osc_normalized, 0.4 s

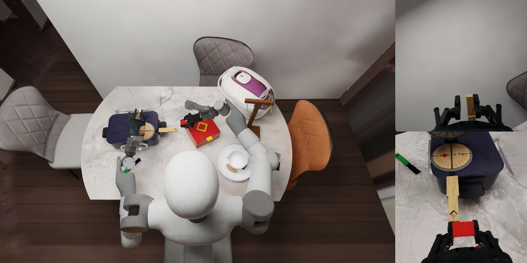R 519 83 151, -3 83 -55, 100 4 0, 30. L 487 297 318, 87 -19 45, 2 -90 -43, 21. Camera -95 -10 1202, 47 1 -88, 0 -100 -1

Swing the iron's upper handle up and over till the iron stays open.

[0.000, 0.000, 0.000, 0.000, 0.000, 0.000, 0.49, -0.023, 0.592, 0.094, -0.663, -0.030, 0.010, 0.43]
